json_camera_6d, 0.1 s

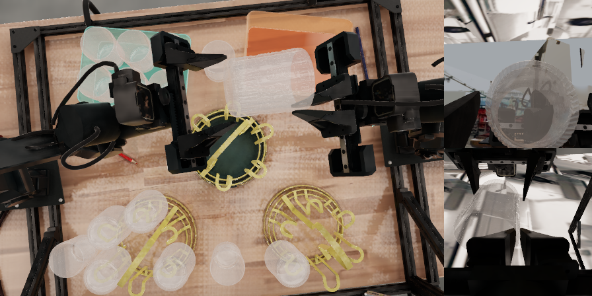R 99 -49 395, -91 8 -41, 11 99 -5, 4. L 2 -70 390, 82 -15 -55, 14 99 -5, 79. Camera 799, 1 -4 -100
{"right": {"position": [0.099, -0.049, 0.395], "rotation": [-0.398, 0.092, 0.913, 0.111, 0.992, -0.052], "gripper": 0.004}, "left": {"position": [0.002, -0.070, 0.390], "rotation": [-0.548, 0.036, -0.836, 0.144, 0.988, -0.052], "gripper": 0.079}}

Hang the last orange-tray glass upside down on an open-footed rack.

{"right": {"position": [0.099, -0.049, 0.395], "rotation": [-0.399, 0.092, 0.912, 0.113, 0.992, -0.050], "gripper": 0.000}, "left": {"position": [0.009, -0.072, 0.390], "rotation": [-0.549, 0.035, -0.835, 0.143, 0.988, -0.053], "gripper": 0.080}}
